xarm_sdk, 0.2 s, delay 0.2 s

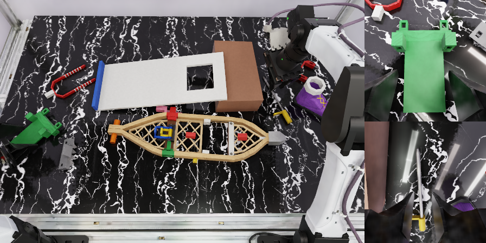R 464 -312 38, 25 7 -96, 30 -95 1, 26. L 291 420 23, 66 -67 -35, -71 -70 1, 75. Camera -10 -11 724, 45 -1 -89, 0 -100 1
right.set_servo_cartesian([464.0, -312.3, 38.4, 179.4, -15.2, 17.6])
right.set_gripper_position(256)
left.set_servo_cartesian([290.6, 419.9, 22.7, 179.0, -69.5, -44.4])
left.set_gripper_position(744)

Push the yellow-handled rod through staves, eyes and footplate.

right.set_servo_cartesian([460.0, -310.3, 14.4, 180.1, -13.1, 17.9])
right.set_gripper_position(253)
left.set_servo_cartesian([288.8, 419.1, 18.8, 179.2, -69.5, -44.4])
left.set_gripper_position(742)
